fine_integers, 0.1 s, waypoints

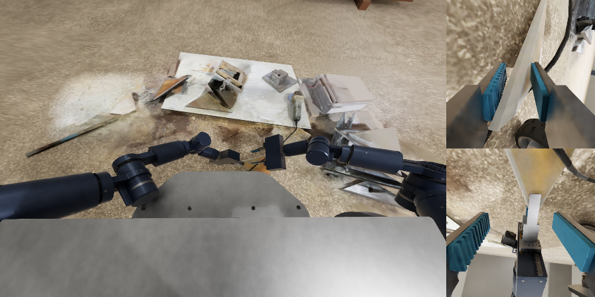R 444 -169 167, 12 68 -73, -99 5 -12, 58. L 435 -107 93, -3 -78 -63, -13 -62 77, 23. Base. Camera 153 -2 874, 44 -1 -90, -1 -100 1
44405,-16935,16659,-17358,17482,5605,5841,43490,-10695,9342,22462,-1678,369,2261,0,0,0

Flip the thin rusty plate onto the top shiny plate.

44800,-17668,17524,-17456,17581,5584,5684,43504,-10671,9297,22344,-1744,341,0,-2,-2,-13
